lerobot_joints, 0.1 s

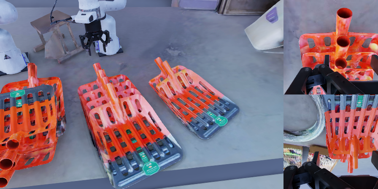R joints -4 -64 -7 -160 -3 126 -9, 346 -362 398, 49 -2 -87, 0 100 -2, 88. L joints -8 -29 -17 -156 -6 134 -25, 367 150 234, 14 1 -99, -7 100 0, 72. Camera 1268 -22 809, -65 31 -69, 40 92 4
{"right_j1.pos": -3.6, "right_j2.pos": -63.8, "right_j3.pos": -6.8, "right_j4.pos": -160.3, "right_j5.pos": -3.2, "right_j6.pos": 125.9, "right_j7.pos": -9.0, "right_grip.pos": 99, "left_j1.pos": -8.1, "left_j2.pos": -29.3, "left_j3.pos": -17.1, "left_j4.pos": -155.5, "left_j5.pos": -5.6, "left_j6.pos": 134.3, "left_j7.pos": -25.3, "left_grip.pos": 81}

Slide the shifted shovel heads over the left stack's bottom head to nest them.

{"done": true}
